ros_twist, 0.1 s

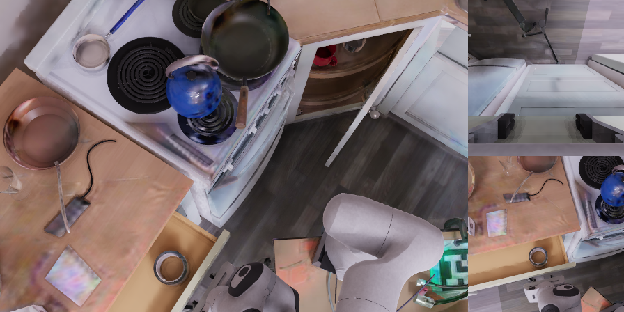R 324 255 -111, 50 -9 -86, 19 98 0, 76. Camera 233 260 1569, 9 -23 -97, -92 -38 0

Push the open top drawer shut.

twist: {linear: {x: 0.038, y: -0.009, z: 0.001}, angular: {x: 0.00, y: 0.00, z: 0.00}}
gripper: {position: 0.078}
